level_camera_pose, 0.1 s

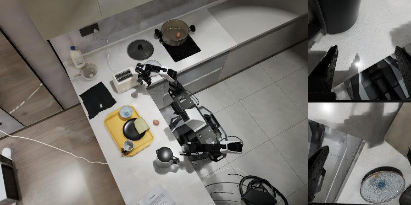R -95 1798 1104, -23 97 -5, -75 -14 65, 101. L 204 1850 522, -74 66 14, 0 -21 98, 73. Camera 1967, 0 89 45, 100 0 0
R476949526477597495425486565101 L551962381426566514500479598073

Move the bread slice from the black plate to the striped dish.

R473950512483597483410491542101
